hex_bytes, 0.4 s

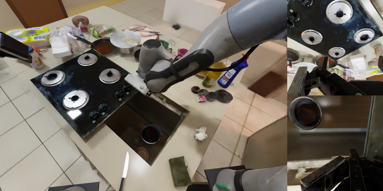R 25 611 467, -7 99 8, -79 -10 61, 0. L -336 229 264, -8 86 51, -99 -2 -11, 88. Camera 1077, 4 81 58, 100 -5 0

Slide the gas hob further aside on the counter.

7BE85981080E8107E6FFF800800800800800800009
